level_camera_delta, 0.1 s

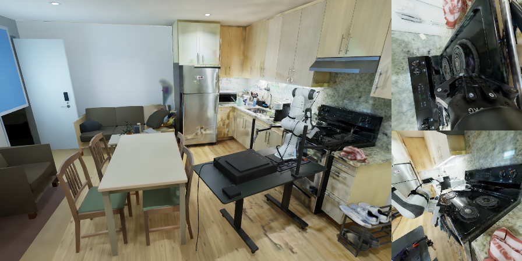R 1443 808 2125, 88 45 -15, -45 89 7, 8. Camera 899, 0 32 95, 100 0 0

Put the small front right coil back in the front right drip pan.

R500497497500500499492
